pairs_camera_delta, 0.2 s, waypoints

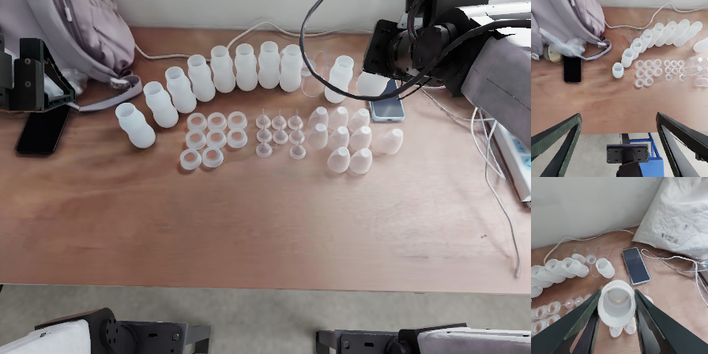R 202 -196 483, 12 -33 93, 97 25 -3, 43. L -277 -97 337, 3 -3 100, 100 1 -3, 98. Camera 564, -1 -43 -90

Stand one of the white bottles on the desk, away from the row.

R: position x=+21 y=+30 z=-6 rotation rx=-1.0 ry=+0.8 rz=+1.8 grip=-25 | L: position x=+0 y=+0 z=+0
